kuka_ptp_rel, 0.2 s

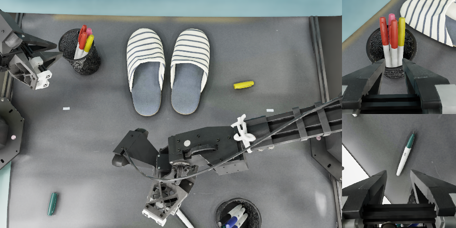R joints 11 20 0 20 63 32, -149 -17 111, -32 8 -94, 82 -48 -32, 32. L joints 42 -40 72 0 4 3, 183 264 137, 54 -60 -59, -76 -65 -4, 22. Camera -159 -21 784, 28 1 -96, 2 -100 -1

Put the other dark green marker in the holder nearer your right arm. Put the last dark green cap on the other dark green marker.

R: GRIP(31.8)
L: PTP_REL {A1 -2.57, A2 -5.04, A3 -2.23, A4 1.59, A5 11.88, A6 2.34}
L: GRIP(29.6)
